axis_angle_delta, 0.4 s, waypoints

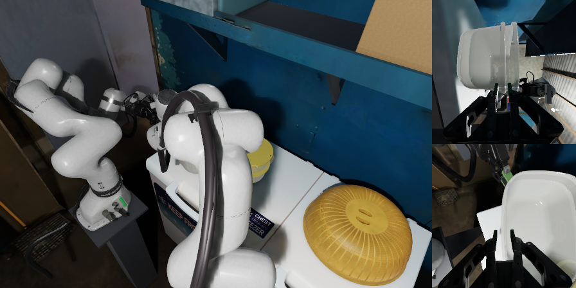R 340 304 182, 22 39 -89, 95 -30 11, 37. L 414 452 145, 22 -98 -3, 2 -2 100, 28. Camera -192 -465 1014, 53 48 -70, 68 -74 0

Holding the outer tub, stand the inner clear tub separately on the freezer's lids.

right position: -0.2 -0.4 -1.1; rotation: 0.94 0.00 -0.35 0.3; gripper: 3.2
left position: 0.7 -0.7 0.0; rotation: 0.28 -0.27 0.92 2.1; gripper: 2.5
